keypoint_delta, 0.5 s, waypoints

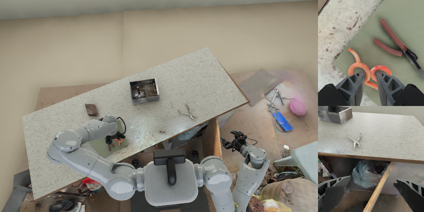R 424 1165 385, -36 59 72, 89 -3 46, 79. L -293 1244 394, 1 100 0, -94 0 35, 15. Camera 1282, -1 89 46, 100 1 0

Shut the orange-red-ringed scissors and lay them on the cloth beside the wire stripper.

L499519500489499505512499496
